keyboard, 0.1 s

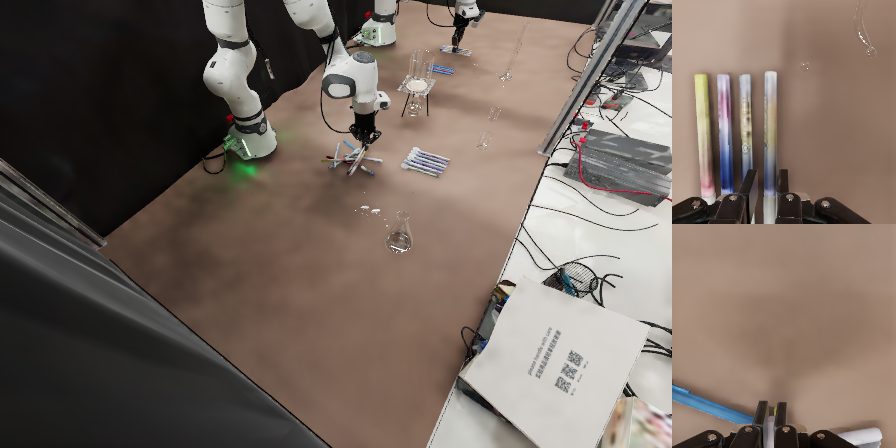R 50 808 964, 0 100 0, 86 0 -51, 8. L 570 813 1707, 0 100 0, -53 1 -85, 19. Camera 840, -7 81 59, 100 8 0

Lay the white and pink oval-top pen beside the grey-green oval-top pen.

R> x8
